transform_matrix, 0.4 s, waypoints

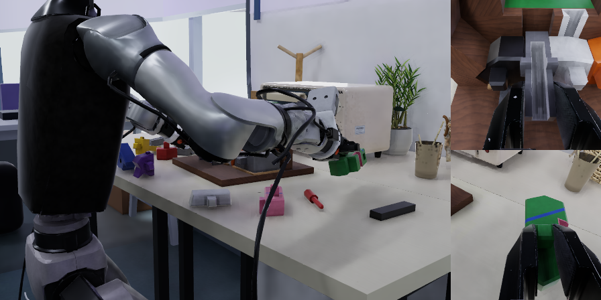R 398 -178 85, 90 34 -28, 40 -90 19, 14. L 312 128 48, 87 -7 -48, -8 -100 1, 22. Camera -232 -733 236, 55 81 -19, 83 -56 0
right matrix: 0.191 0.397 0.898 0.398 0.285 -0.898 0.336 -0.178 0.939 0.192 -0.285 0.085; gripper: 0.014
left matrix: 0.482 -0.081 0.872 0.312 -0.033 -0.997 -0.074 0.128 0.875 0.007 -0.483 0.048; gripper: 0.022

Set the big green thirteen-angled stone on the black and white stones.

right matrix: -0.244 0.453 0.857 0.314 0.521 -0.685 0.510 -0.085 0.818 0.571 -0.069 0.140; gripper: 0.000
left matrix: 0.482 -0.081 0.873 0.312 -0.034 -0.997 -0.074 0.128 0.876 0.006 -0.483 0.048; gripper: 0.009
